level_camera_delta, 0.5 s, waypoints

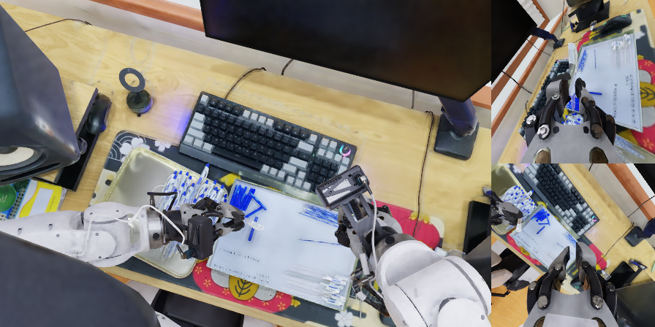R 171 705 119, -21 78 59, 87 -12 47, 10. L -14 826 117, 97 22 14, 1 48 -88, 8. Camera 958, 0 96 27, 100 0 0

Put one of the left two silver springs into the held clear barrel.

R405612460478456485501 L419516560544478516492
